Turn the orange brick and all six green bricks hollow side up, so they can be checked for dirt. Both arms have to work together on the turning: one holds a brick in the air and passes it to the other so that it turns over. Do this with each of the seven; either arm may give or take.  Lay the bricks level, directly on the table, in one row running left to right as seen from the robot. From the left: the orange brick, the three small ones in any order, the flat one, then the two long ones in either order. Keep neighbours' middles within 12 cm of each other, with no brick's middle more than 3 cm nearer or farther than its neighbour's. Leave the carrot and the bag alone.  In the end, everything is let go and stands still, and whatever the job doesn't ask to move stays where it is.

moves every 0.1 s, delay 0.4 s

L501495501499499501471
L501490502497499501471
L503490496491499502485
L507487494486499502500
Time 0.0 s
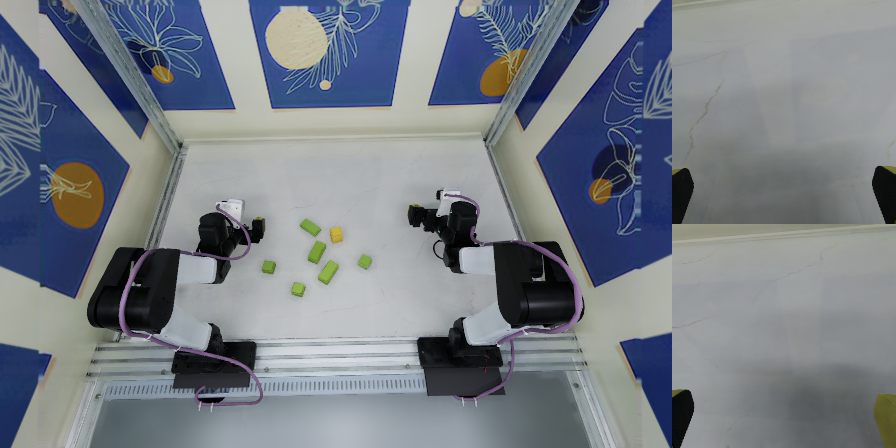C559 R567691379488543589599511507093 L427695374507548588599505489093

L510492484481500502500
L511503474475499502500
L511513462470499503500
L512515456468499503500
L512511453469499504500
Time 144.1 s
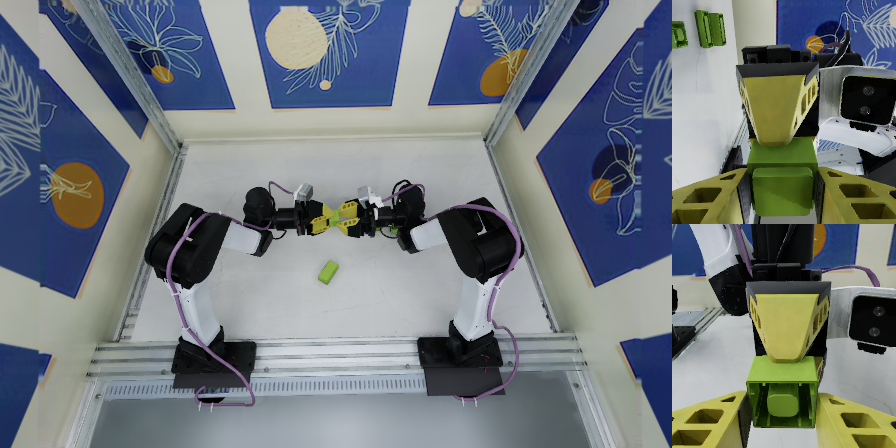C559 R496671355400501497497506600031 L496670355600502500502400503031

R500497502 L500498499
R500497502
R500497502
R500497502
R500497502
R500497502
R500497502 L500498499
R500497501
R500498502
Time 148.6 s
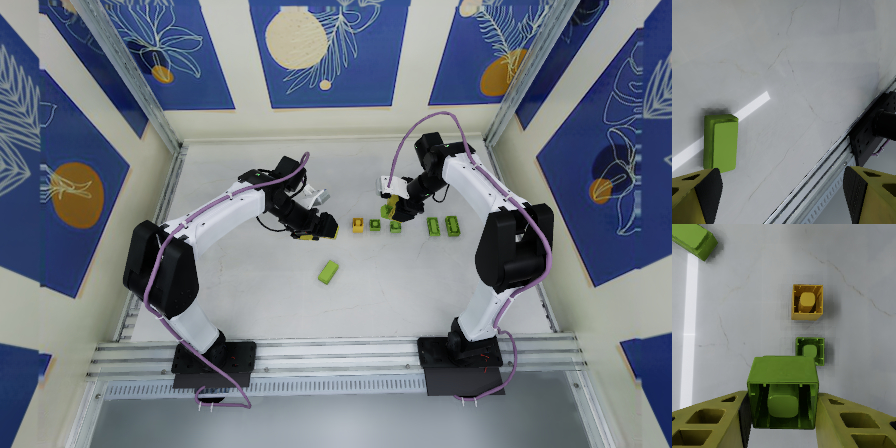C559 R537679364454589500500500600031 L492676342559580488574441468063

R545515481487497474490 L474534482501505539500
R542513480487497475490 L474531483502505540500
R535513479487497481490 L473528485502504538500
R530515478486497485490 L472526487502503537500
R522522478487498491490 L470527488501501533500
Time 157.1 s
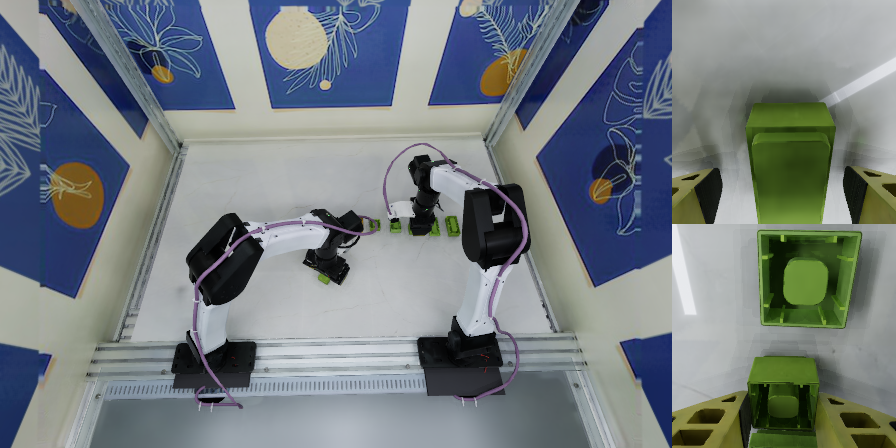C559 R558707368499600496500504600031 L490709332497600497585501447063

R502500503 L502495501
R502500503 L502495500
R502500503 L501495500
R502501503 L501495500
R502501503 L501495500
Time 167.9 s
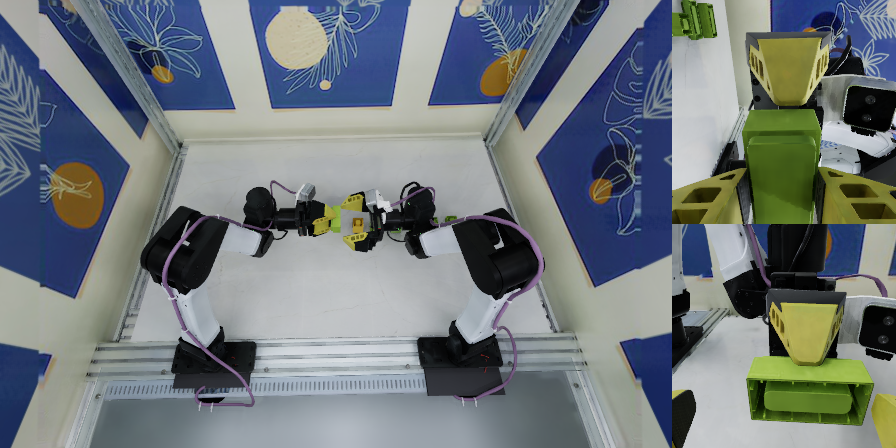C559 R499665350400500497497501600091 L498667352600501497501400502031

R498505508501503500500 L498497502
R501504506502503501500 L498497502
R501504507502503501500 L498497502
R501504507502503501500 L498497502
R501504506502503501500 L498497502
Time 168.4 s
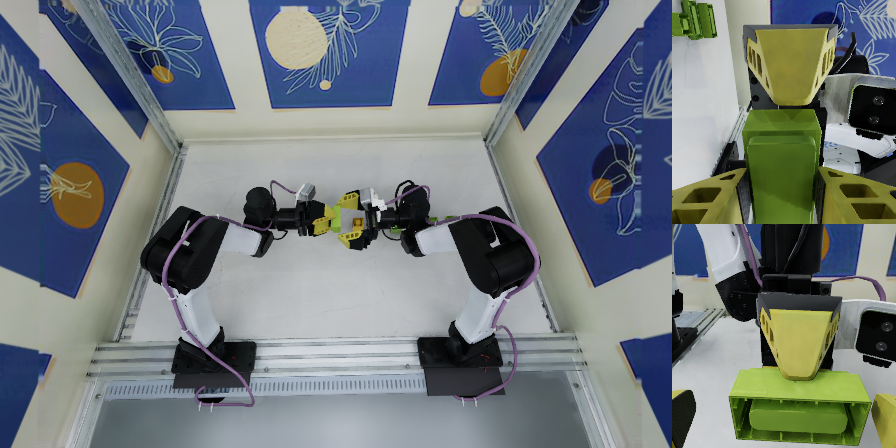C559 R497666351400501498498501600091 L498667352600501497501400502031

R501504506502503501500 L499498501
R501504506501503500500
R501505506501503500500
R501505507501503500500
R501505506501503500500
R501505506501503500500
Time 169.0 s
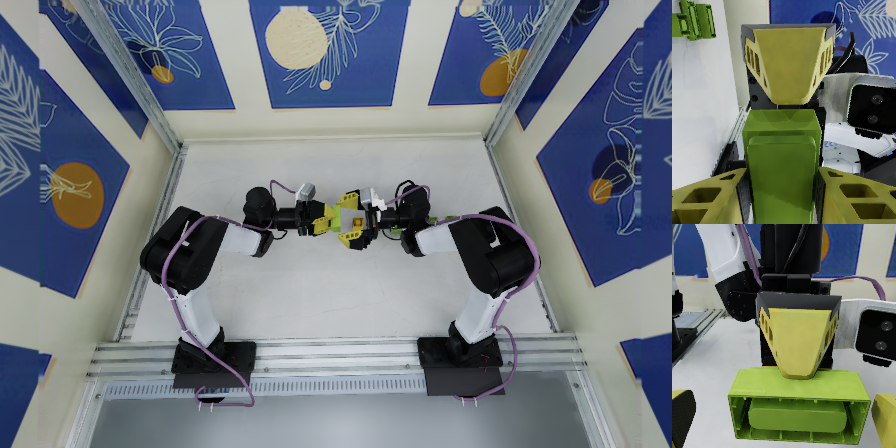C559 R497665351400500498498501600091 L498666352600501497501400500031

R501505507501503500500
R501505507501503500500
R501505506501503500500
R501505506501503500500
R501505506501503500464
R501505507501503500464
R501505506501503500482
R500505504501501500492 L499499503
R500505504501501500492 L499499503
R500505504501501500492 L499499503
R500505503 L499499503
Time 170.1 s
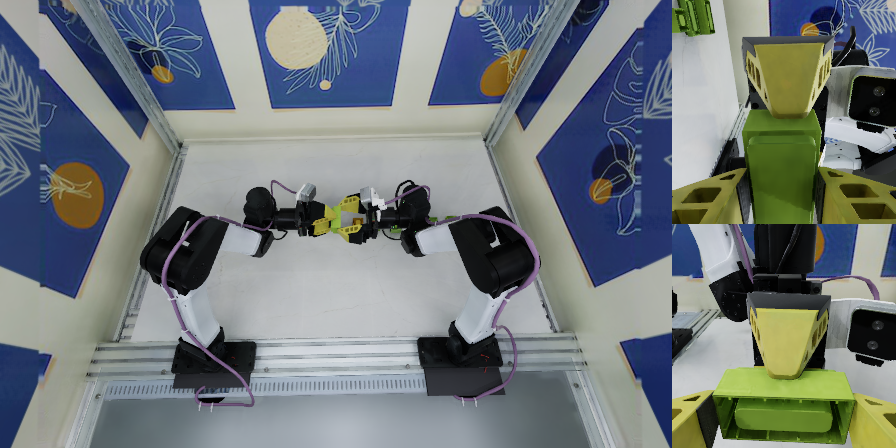C559 R497665352400500500500501600063 L498666351600501496501400500031

R500505504 L499499503
R500505503 L499499503
R500504503 L499499503
R500505503 L499499502
R500505503 L499499502
R500505503 L499499502
R500505503 L499499502
R500505503 L499499502
R500504503 L499499502
R500504502 L500498502
R500504502 L500498502
R501504502 L500498502
R501504502 L500498502
R500504502 L500498502
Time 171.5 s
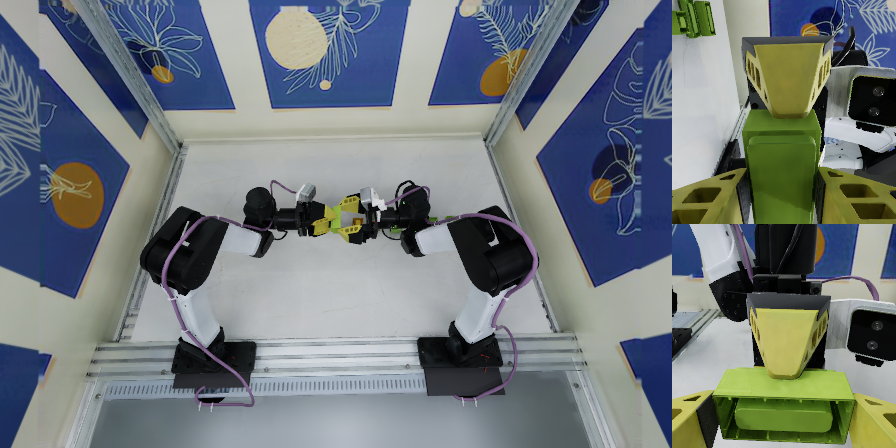C559 R497666352400500500500500600063 L498666352600501496501400499031

R500504502 L500498502
R501504502 L500498502
R501504502 L500498502
R501504502 L500498502
R500504502 L500498502
R500504502 L500498501500499499525
R500504502 L500498501500499499525
R500503502 L500500500500500500517
L501503496
R500498501 L502504494499503501500
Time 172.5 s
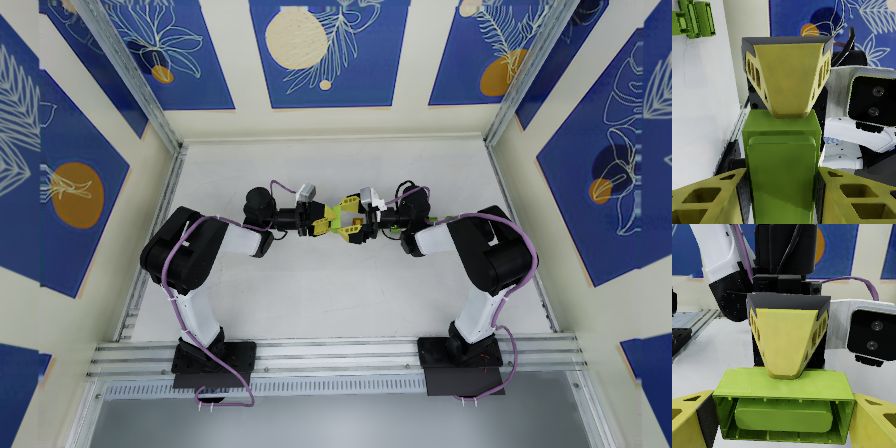C559 R497666352400500500500500600063 L498666352600500497500400500039

R500498501 L502504493499504501500
R507492500502500498490 L495506492499504501500
R513486500503499496490 L489508491500503501500
R519486497502498490490 L475509491499504501500
R522487494500497486490 L463510488498505502500
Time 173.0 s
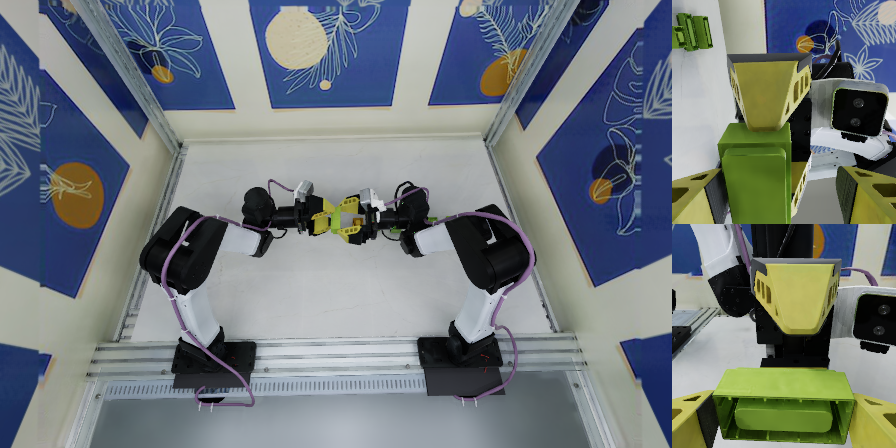C559 R497667352400500500500500600063 L498665354600499501499400500056

R518490490499496486490 L467511484496507502500
R522501488496496482490 L470510479496509502500
R527512488494497478490 L473511476495511502500
R538515490493498476490 L482512477495511503500
R545516490494498475490 L492511478496511502500
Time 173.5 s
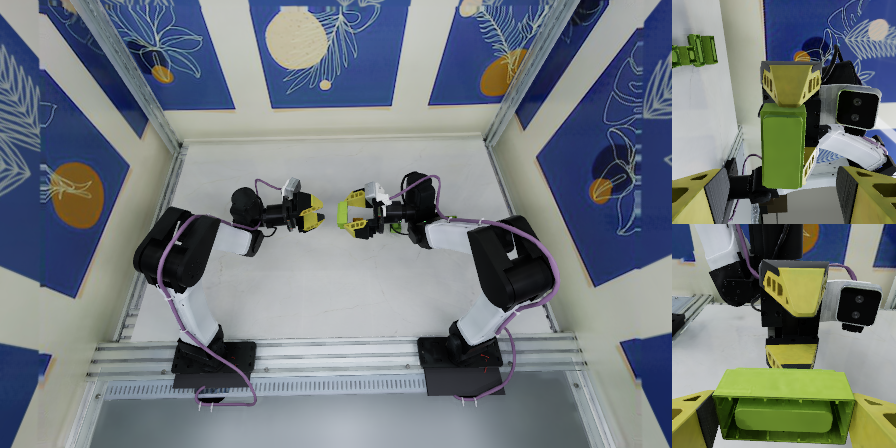C559 R502662354401511502502495600063 L486664358600498509498400499056

R539514486495498480490 L502511477496512502500
R539518484493497481490 L505511479497511502500
R540522485492497481490 L506511481498511503500
R540518490492497482490 L507510483499511503500
R543515492493497482490 L507511483499510503500
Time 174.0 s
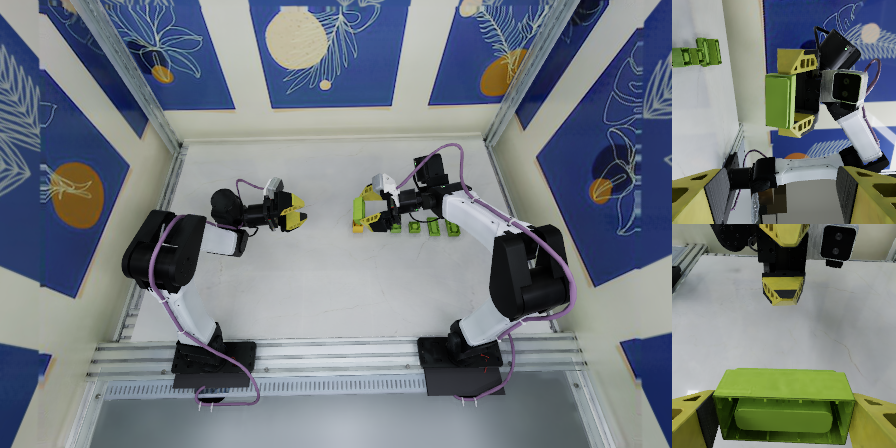C559 R515663358407537504502495600063 L479663357600498507498400498056

R543514490493497483490 L506511485498509502500
R540513489493497484490 L505511486497509502500
R541513489493497483490 L505511486496509502500
R542513491493497483490 L505512486496509502500
R540512492493498484490 L505512486496509502500
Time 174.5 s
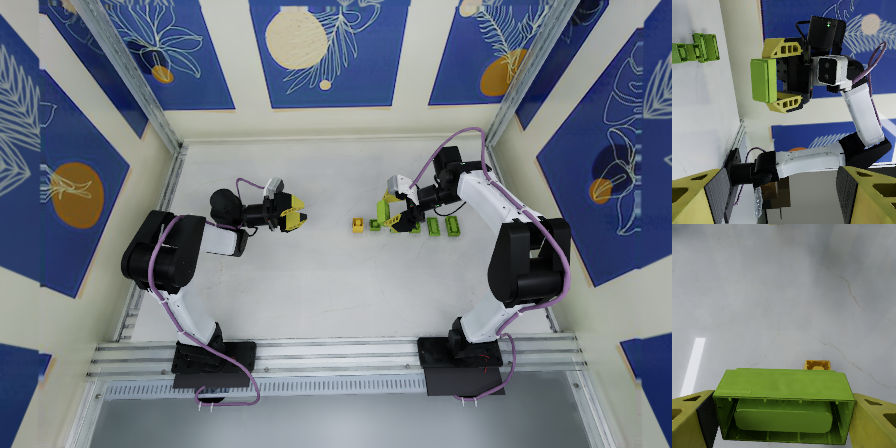C559 R531670359419559502501497600063 L479663356600498506498400496056

R542512492493498483490 L505512486496509503500
R542512491492498483490 L506513486496509503500
R540511492492498484490 L506513486496509503500
R542511492492498484490 L505512486496509502500
R542512492492498483490 L505511486496509502500
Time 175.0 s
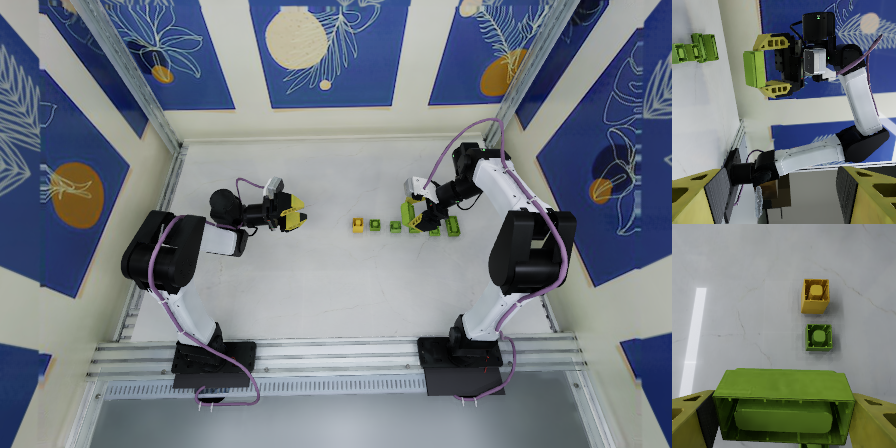C559 R548675360434575501500499600063 L479663356600498506498400496056

R540511491492498484490 L505511486496509502500
R541511491492499483490 L505512486496509502500
R543512492492499483490 L505512486496509502500
R542511492492499484490 L506512486496509502500
R543511493492499484490 L506513486496509503500
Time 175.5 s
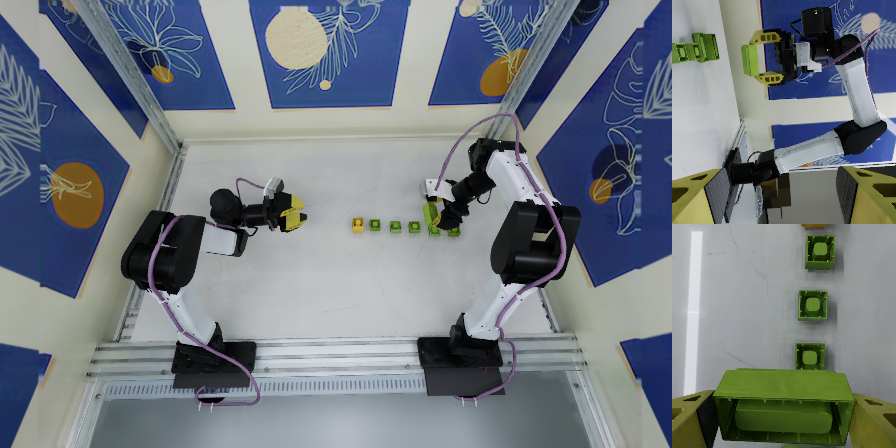C559 R565680362453588499499501600063 L479663356600498506498400496056

R543512492492498483490 L505513486496509503500
R541511492492498484490 L505513487496509503500
R543511493492498483490 L505512487496509502500
R545512495493499482490 L505511486496509502500
R541514496494499485490 L505511486496509502500
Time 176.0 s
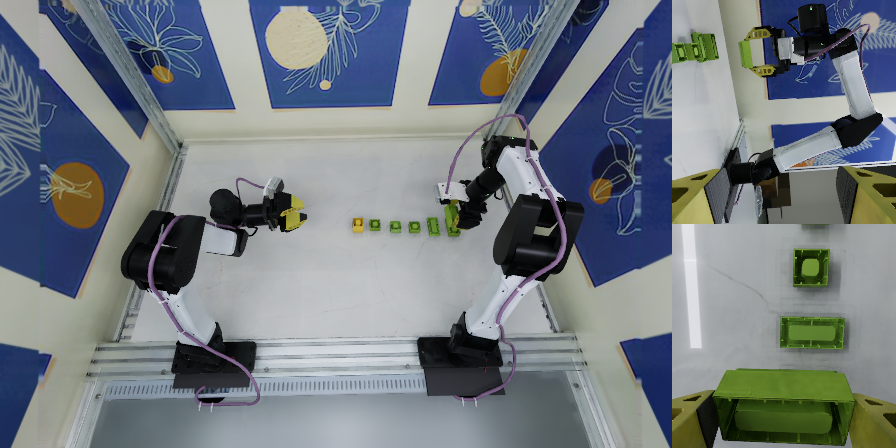C559 R582685364474597496499503600063 L479663356600498505498400496056

R536516497495499488490 L506511486496509502500
R526522497495499493490 L506511486497509502500
R517527495495499497490 L505511487497508502500
R508526491495499499490 L505512487497508502500
R501525486494499501490 L505512487496508502500
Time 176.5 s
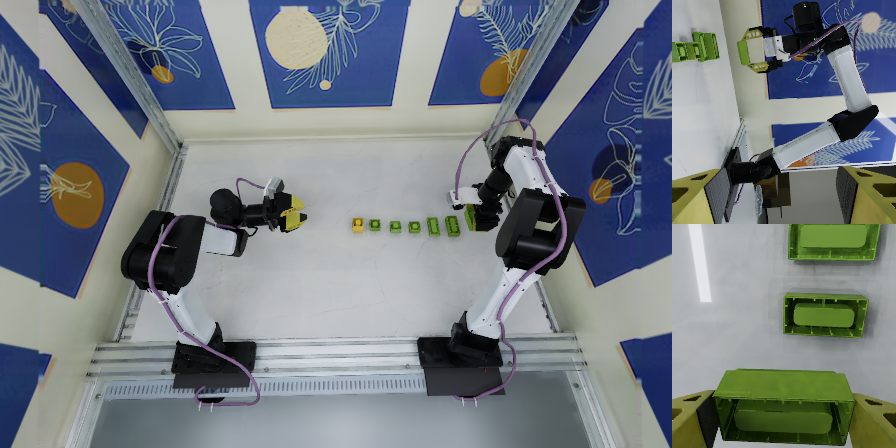C559 R597690363493599490499510599063 L479663356600498505498400496056

R499517487495500501490 L505512486496509502500
R499512490496500501490 L505512486496509502500
R501507498499501500490 L505512486496509502500
R502505503501501500490 L505513487496508503500
R503504507503501499490 L505513487496508503500
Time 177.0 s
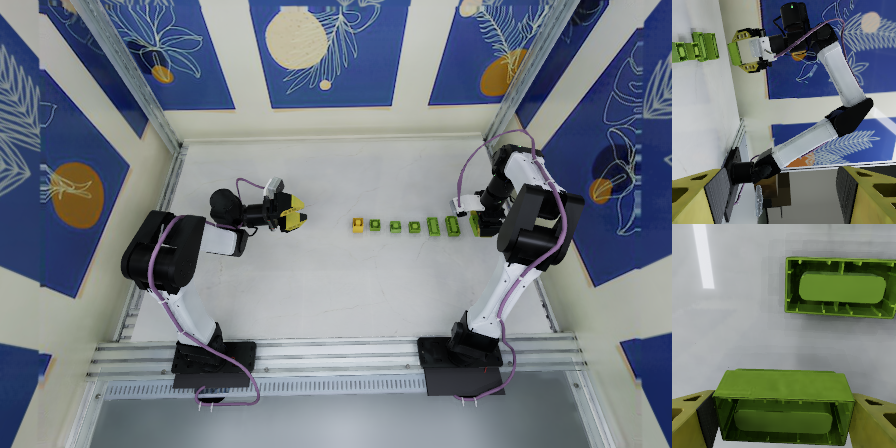C559 R600697362496599487498513599063 L479663356600498505498400496056

R503504509503501499490 L506513487496509503500
R503503509503501499490 L506512486496509502500
R502502508503501499490 L505512487496509502500
R502501508503502499490 L505512487496508502500
R502501509503502499490 L505512487496508502500
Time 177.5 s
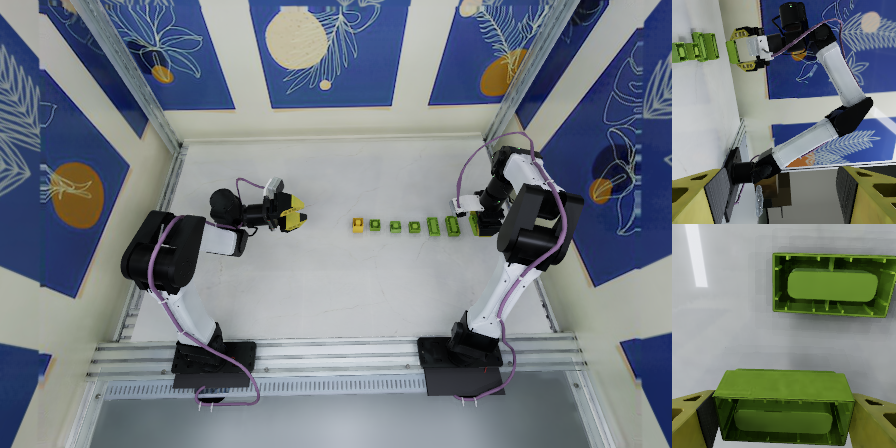C559 R601698365497600492498508600063 L479663356600498505498400496056

R502501509504502499490 L506512487496509502500
R502500509503502500490 L505512487496509502500
R501500506 L505512487496509502500
R500500503 L505513487496508502500
R500501502 L506513487496509503500
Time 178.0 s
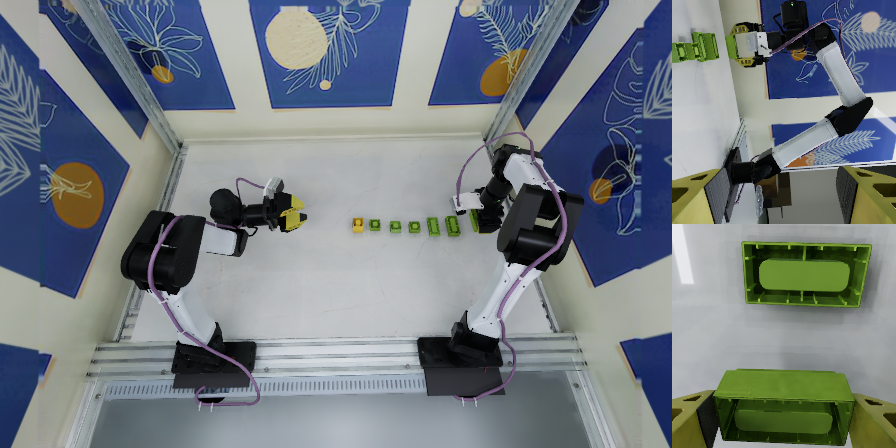C559 R602698368499600497498503600063 L479663356600498505498400496056

L506513487496509503500
L505513487496508503500
L505512487496508502500
L505512487496508502500
L505512487496509502500
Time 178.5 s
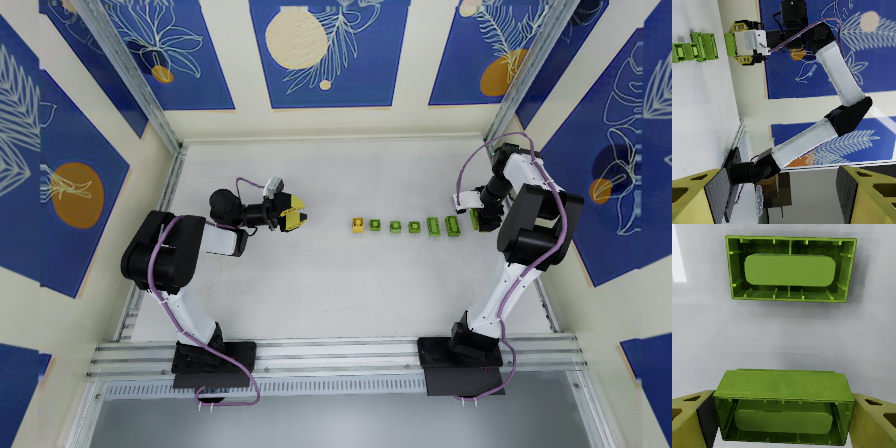C559 R603698369499600498498502600063 L479663356600498505498400495056

L505512486496509502500
L505512487496509502500
L506512487496509502500
L506513487496508502500
L506513487496508502500
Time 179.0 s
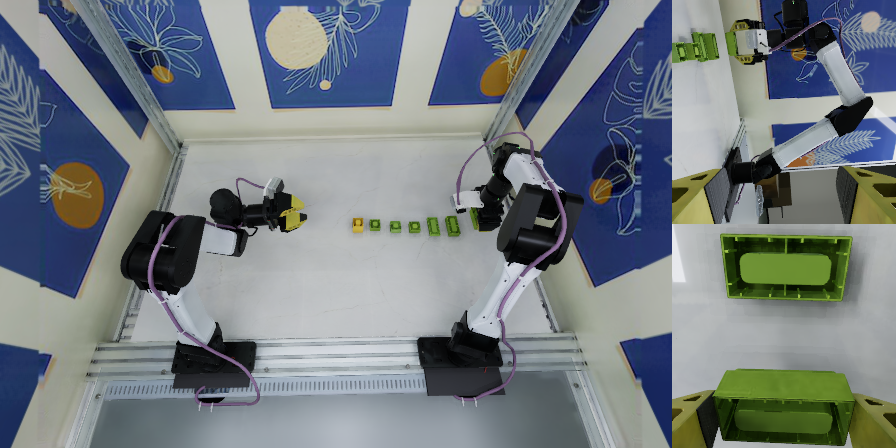C559 R603698370499600498499502600063 L479663356600498505498400495056

L505513487496508503500
R497505496 L505513487495509503500
R496511494498499501490 L505514487495509503500
R496521492 L505512487496509502500
R495529491496499501490 L505512487496508502500
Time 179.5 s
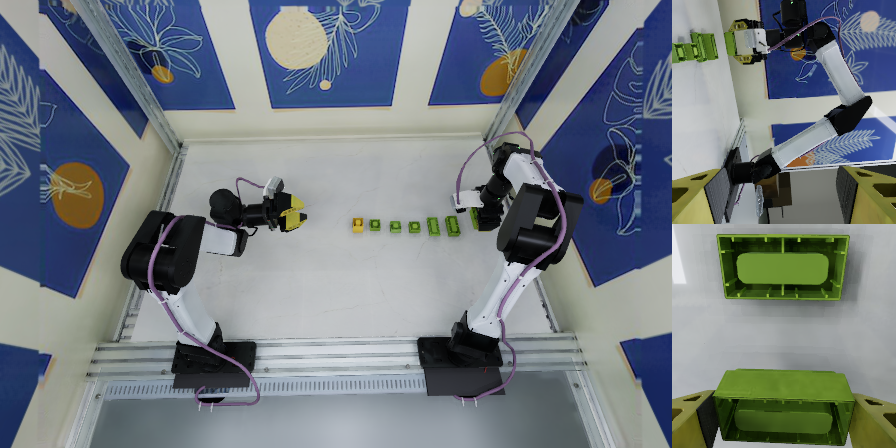C559 R603698370499600498500502600063 L479662356600498505498400495056

R495529492496499501490 L505512487496508502500
R496526496 L506512487496509502500
R498521497 L506512486496509502500
R498516497 L505512487496509502500
R498514496 L505513487496508502500
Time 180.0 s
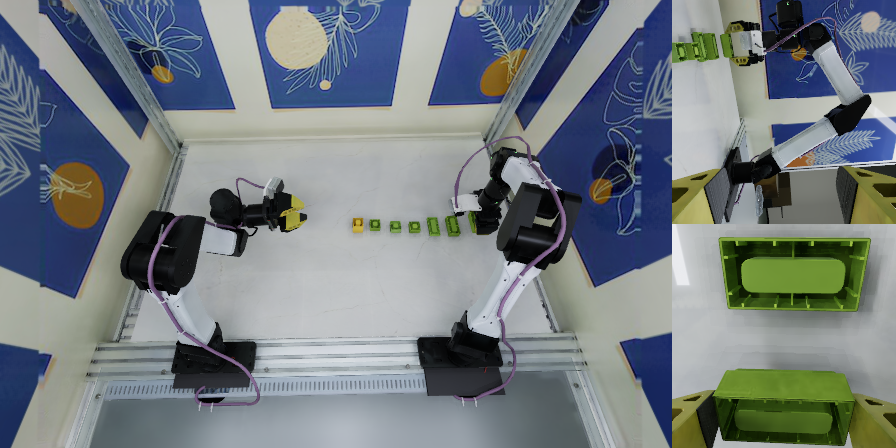C559 R602704368498600496500504600063 L479663356600498505498400496056

R498513495 L505513487496508503500
R500506499501500500490 L506513487496508503500
R501501503503500499490 L505513487496509503500
R501501503 L505513487496509502500
R500501503 L505512487496508502500
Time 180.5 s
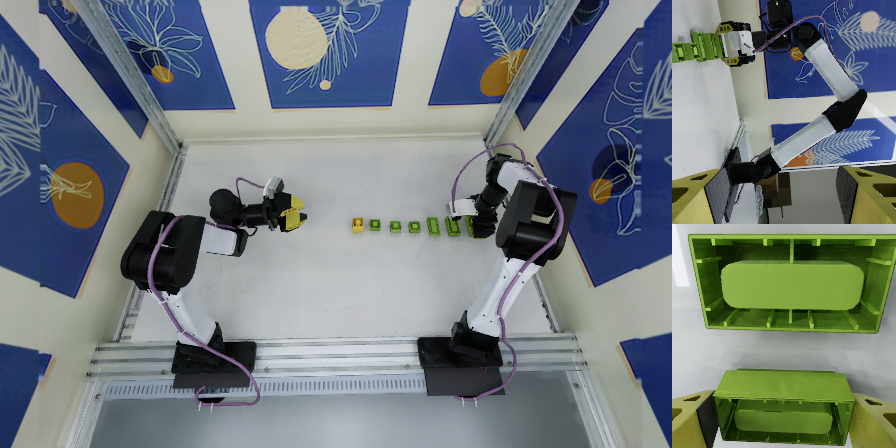C559 R602707369499600496500504600063 L479662356600498505498400495056

L506512487496508502500
R499501499 L505512487496509502500
R498501498 L505513487495509502500
R498501498 L505513487496509502500
R498501497 L506513487496508502500
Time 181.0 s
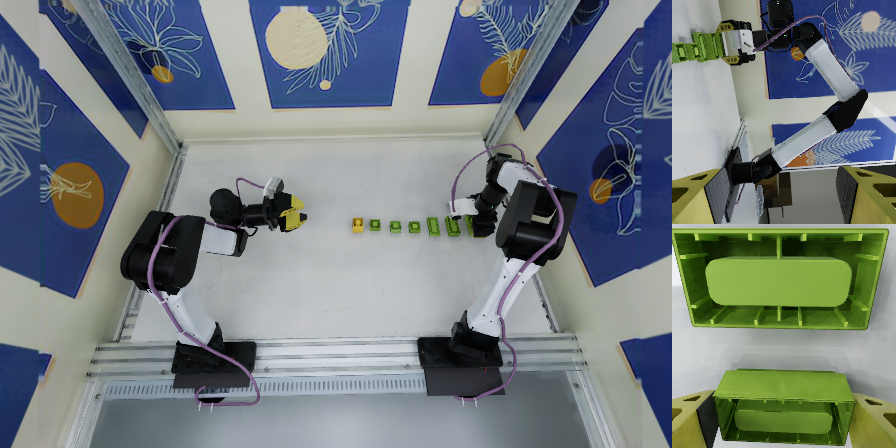C559 R603707370499600498500502600063 L479663356600498505498400495056

R499501497 L505513487496508503500
R499501497 L505514487495508503500
R499501497 L505514487495509503500
R498501497 L506513486495509502500
R498501497 L505512487496509502500
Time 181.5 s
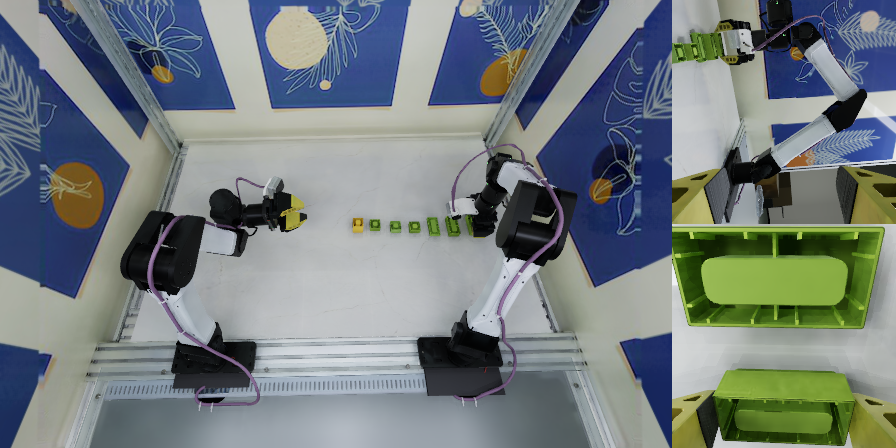C559 R603707370499600498500502600063 L479662356600498505498400495056

R498501497 L505512487496508502500
R499501497 L505513487496508502500
R499501497 L506513487496509502500
R499501497 L506513487496509502500
R499501497499500500529 L505513487495508502500
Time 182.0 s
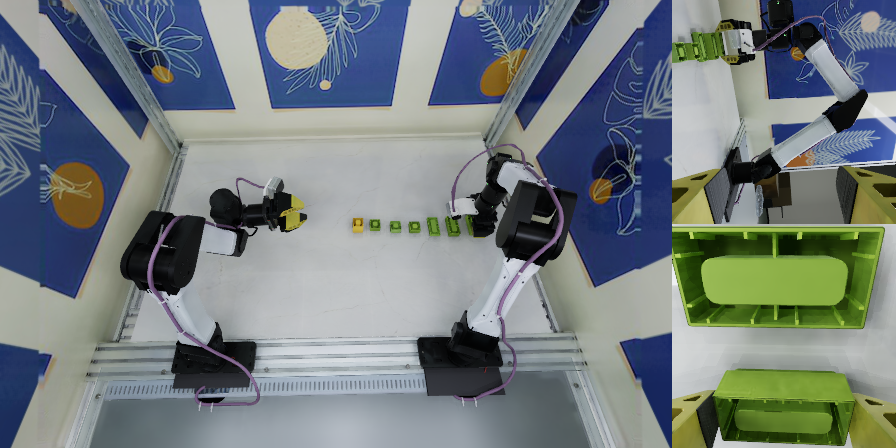C559 R603708370499600498500502600063 L479663356600498505498400495056

R499501497499500500529 L505514487495508503500
R500500498500500500519 L505514487495508503500
L505514487495509503500
L505513487496509502500
R500497501 L505512487496509502500
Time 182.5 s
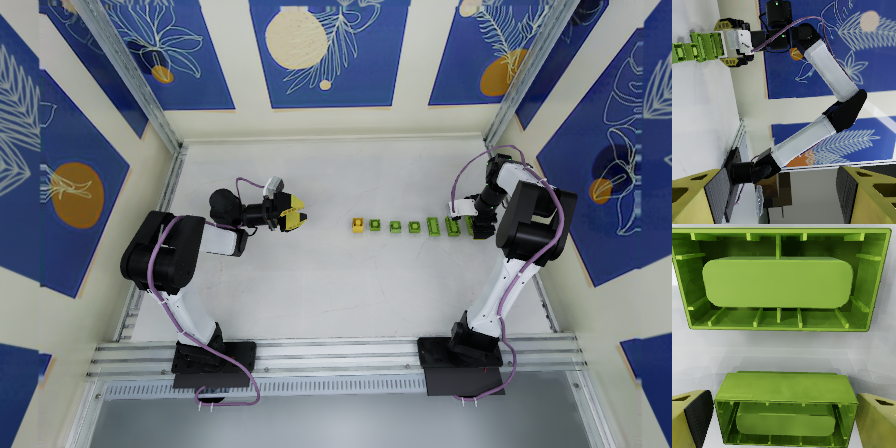C559 R603708369499600498500502600090 L479662356600498505498400495056

R500496501 L506512487496508502500
R500496501 L506513487496508502500
R500497501 L505513487496509502500
R500487502 L505513487496509502500
R501477502502500500500 L505514487495509503500
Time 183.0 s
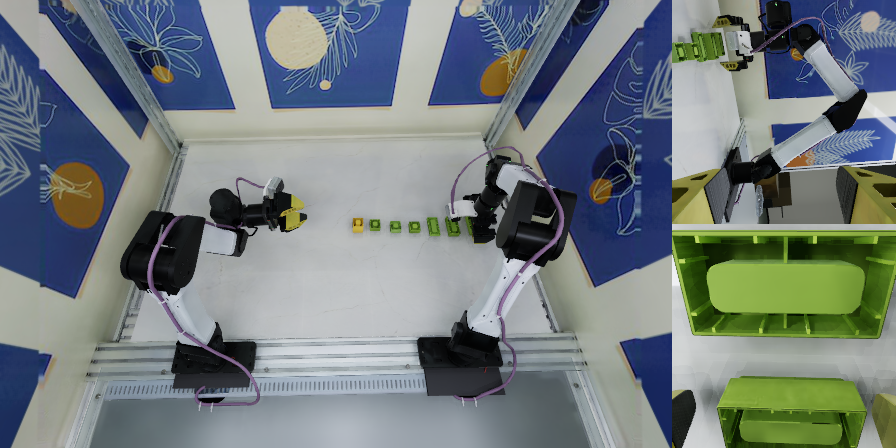C559 R603709369499600498500502600091 L479662356600498505498400495056

R501461503 L506514487495508503500
R501445503 L505515487495508503500
R499429501 L505513487496508502500
R497422494 L505513487496509502500
R495435487 L506513487496509502500
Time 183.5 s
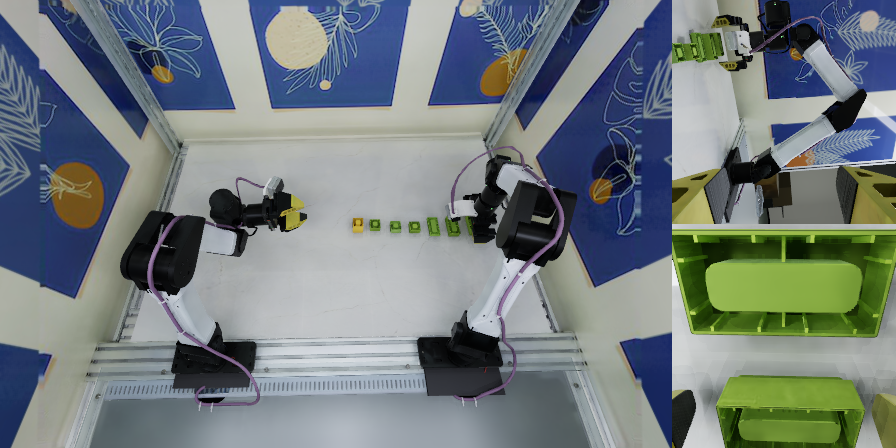C559 R603707370499600498500502600091 L479662356600498505498400495056

R494452482496499501500 L506513487495509502500
R494472481495499502500 L505514487495508503500
R495482484495499502500 L505514487495508503500
R497488490497499501500 L505514487495508503500
R498491494 L505513487496509502500
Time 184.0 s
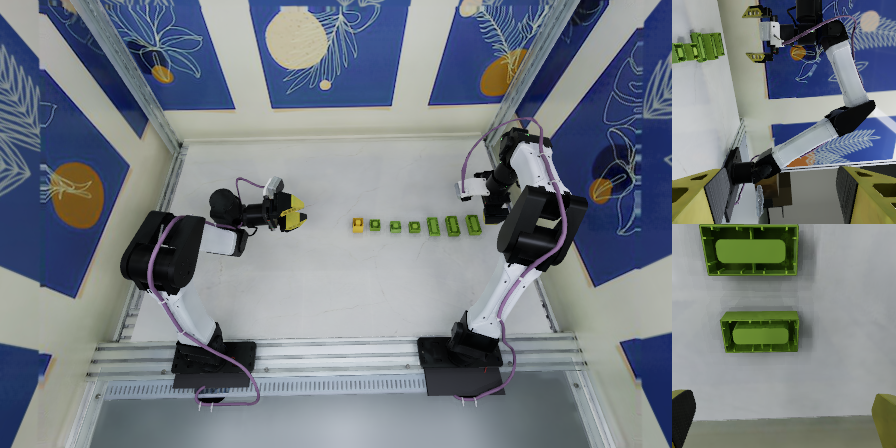C559 R604685374501600504500496600091 L479662356600498505498400495056

R498495496 L505512487496509502500
R498498496498500501500 L505512487496508502500
R499501497 L506513487496508502500
R499503497 L506513487496509502500
R499503497 L505513487496509502500
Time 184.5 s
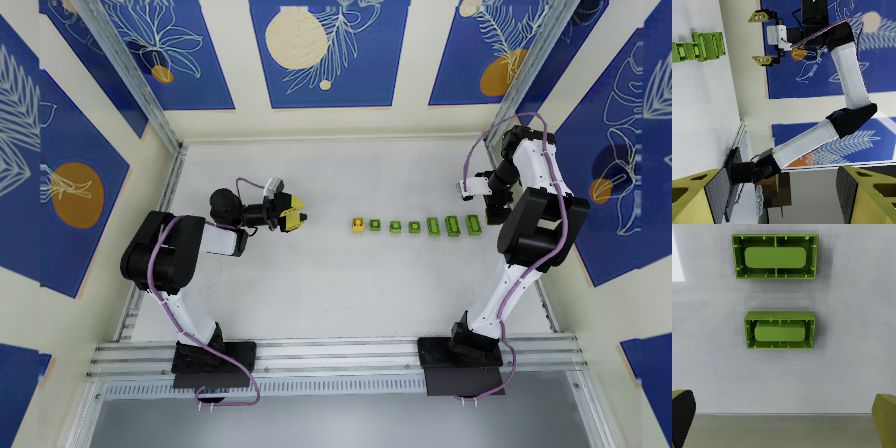C559 R603684371500600501500499600091 L479663356600498505498400495056

R499503497 L505513487495508503500
R499503497 L505514487495508503500
R499502498 L505514487495508503500
R499502498 L505513487496509502500
R499502498 L505512487496509502500
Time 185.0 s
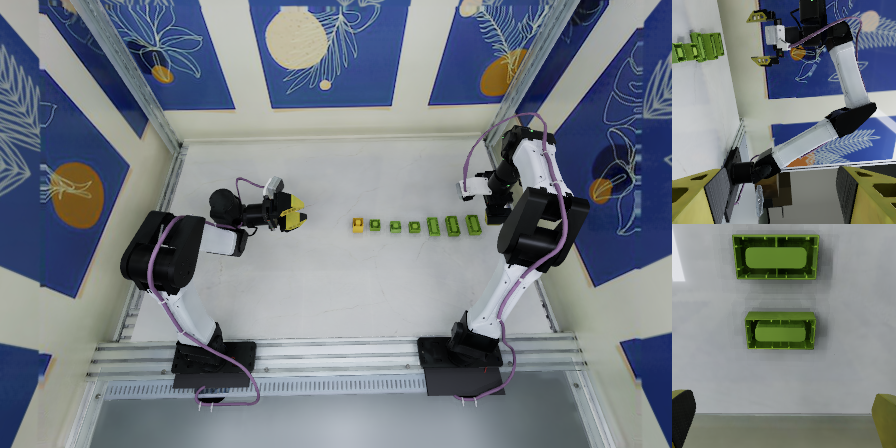C559 R603685371500600501500499600091 L479662356600498505498400495056

R499502498 L506512487496509502500
R499502498 L506513487496508502500
R499502498 L506513487496508502500
R499502498 L505513487496508502500
R499502498 L505514487495509502500
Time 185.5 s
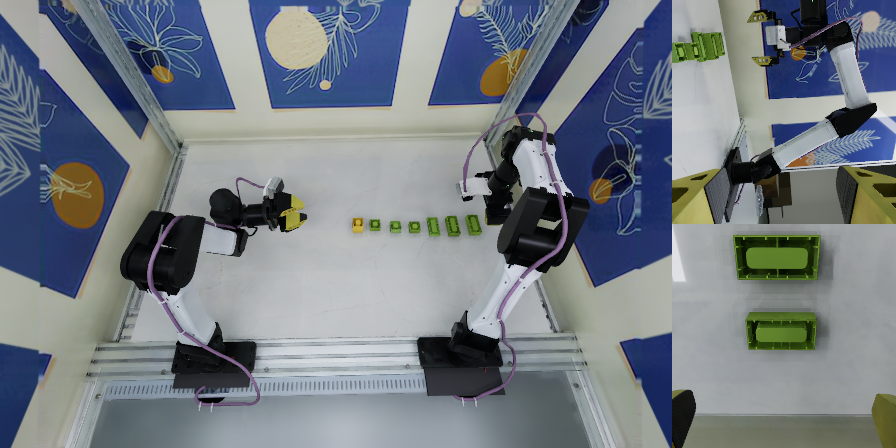C559 R603685371500600500500500600091 L479662356600498505498400495056

R499502498 L505514487495509503500
R499502498 L505514487495509503500
R499502498 L505514487495508503500
R499502498 L505513487495508502500
R499502498 L505513487496508502500
R499502498 L505513487496509502500
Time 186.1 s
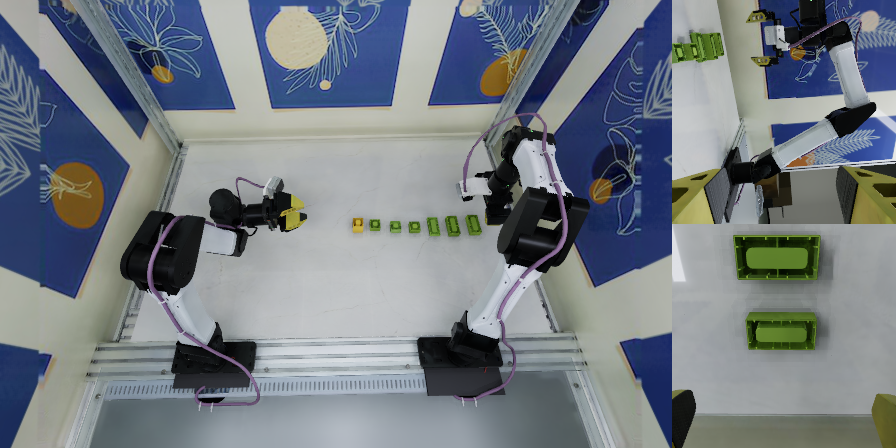C559 R603685371500600500500500600091 L479662356600498505498400495056

R499501498 L506513487496509502500
R499501498 L506514487495509502500
L506514487495508503500
L505514487495508503500
L505515488495508503500
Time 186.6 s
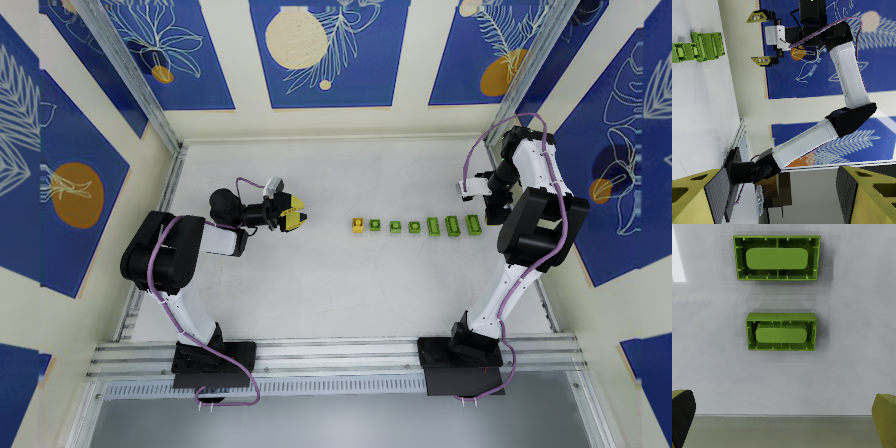C559 R603685371500600500500500600091 L479662356600498505498400495056

L505514487496508502500
L505513487496509502500
L505513487496509502500
L505514487495509502500
L506514487495508503500
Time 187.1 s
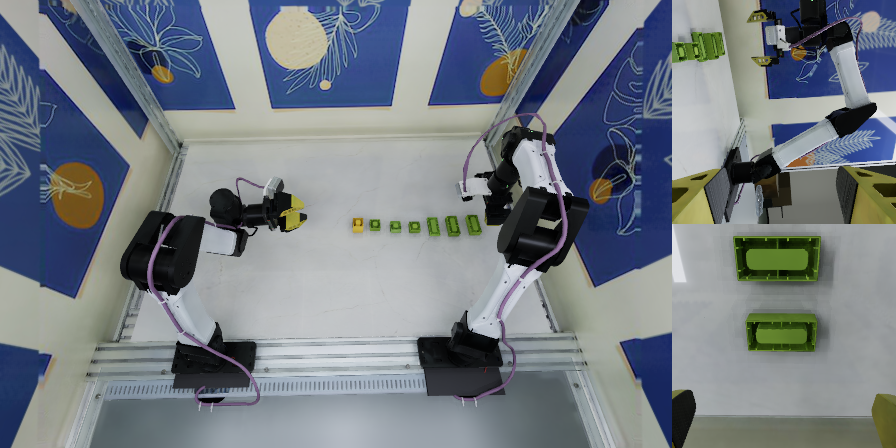C559 R603685371500600500500500600091 L479663356600498505498400495056

L506514487495508503500
L505515487495508503500
L505513487496509502500
L505513487496509502500
L505513487496509502500
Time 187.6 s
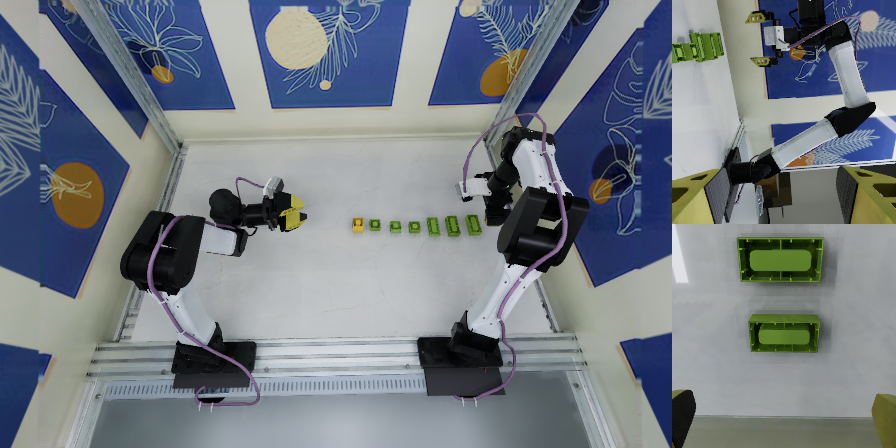C559 R603685371499600499500501600091 L479662356600498505498400495056

L505514487495508502500
L506514487495508503500
L506514487495509503500
L505515487495509503500
L505513487496508502500
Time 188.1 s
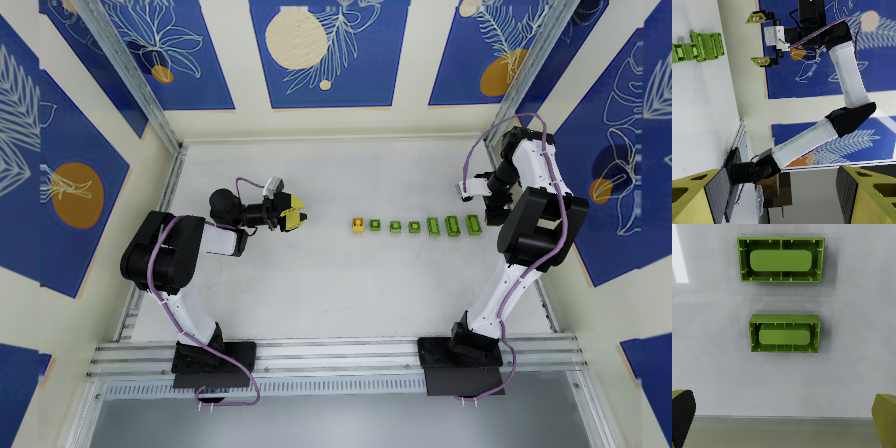C559 R603685371499600499500501600091 L479662356600498505498400495056

L505513487496508502500
L505513487496508502500
L505514487495509502500
L506514487495509502500
L506514487495509503500
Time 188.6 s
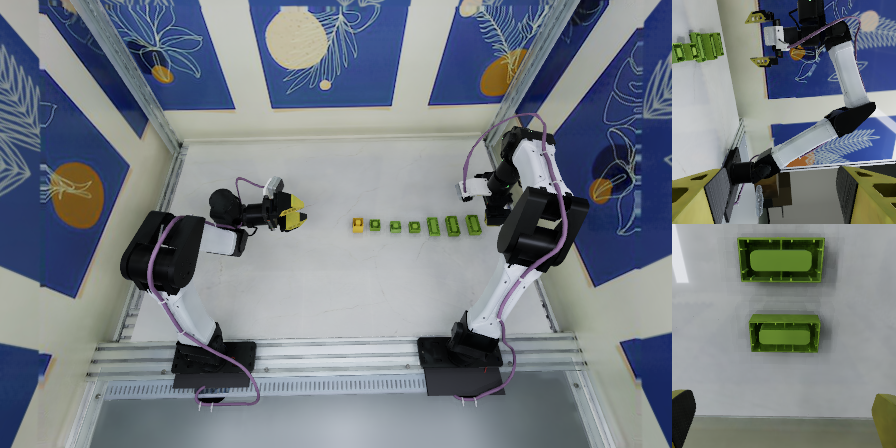C559 R603685371499600499500501600091 L479662356600497505498400495056

done
